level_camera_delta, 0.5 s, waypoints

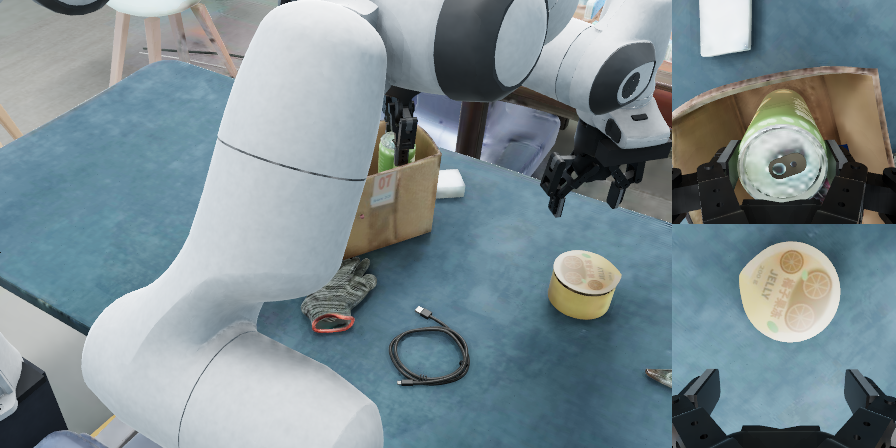R 367 660 838, 0 100 0, -97 0 -23, 85. L 98 647 979, 0 100 0, 16 0 -99, 56. Camera 796, 0 64 77, 100 0 0

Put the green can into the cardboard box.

R500500500500500500501 L500497500500500501512
